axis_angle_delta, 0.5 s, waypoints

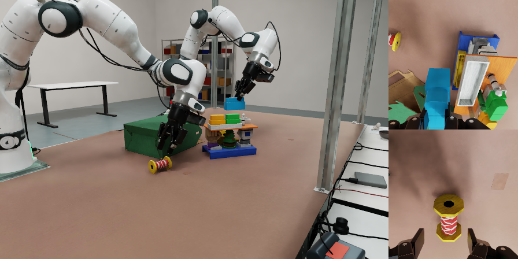R 459 -177 78, -12 -46 -88, 97 -24 0, 61. L 535 263 233, -25 -45 -86, 84 -53 3, 24. Camera 1120 -907 397, -57 79 -24, 81 58 0

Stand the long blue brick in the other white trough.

right position: 0.0 0.0 0.0; rotation: -0.76 -0.01 -0.65 0.1; gripper: 6.2
left position: 3.6 -5.7 2.1; rotation: 0.32 0.23 -0.92 5.4; gripper: 0.0
